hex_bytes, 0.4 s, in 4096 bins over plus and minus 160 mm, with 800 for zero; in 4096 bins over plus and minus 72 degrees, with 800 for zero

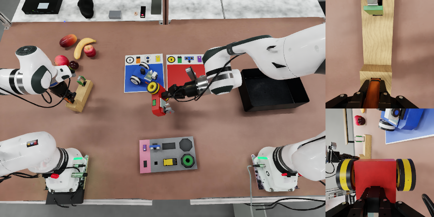R -1 771 367, -90 43 -2, 43 90 1, 19. L -527 836 371, -6 99 -12, 98 3 -22, 21. Camera 936, -2 93 36, 100 2 0

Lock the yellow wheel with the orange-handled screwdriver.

800800800800800800FFF80B8087FA800800800FF3
